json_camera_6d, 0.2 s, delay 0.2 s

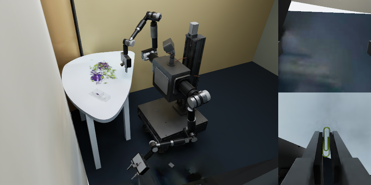R -120 -202 1992, 0 80 60, -40 -55 73, 6. L -69 662 1735, -66 73 18, -43 -57 70, 82. Base. Head -31 33. Camera 1114, 0 -79 -61
{"right": {"position": [-0.120, -0.202, 1.992], "rotation": [-0.914, 0.242, -0.324, -0.405, -0.554, 0.728], "gripper": 0.006}, "left": {"position": [-0.069, 0.662, 1.735], "rotation": [-0.610, -0.389, -0.690, -0.432, -0.567, 0.702], "gripper": 0.082}, "base": [0.000, 0.000, 0.000], "head": [-0.538, 0.576]}

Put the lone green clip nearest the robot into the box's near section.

{"right": {"position": [-0.120, -0.202, 1.992], "rotation": [-0.914, 0.241, -0.325, -0.405, -0.554, 0.728], "gripper": 0.002}, "left": {"position": [-0.069, 0.662, 1.735], "rotation": [-0.611, -0.389, -0.690, -0.432, -0.567, 0.702], "gripper": 0.082}, "base": [0.018, -0.001, 0.000], "head": [-0.539, 0.576]}
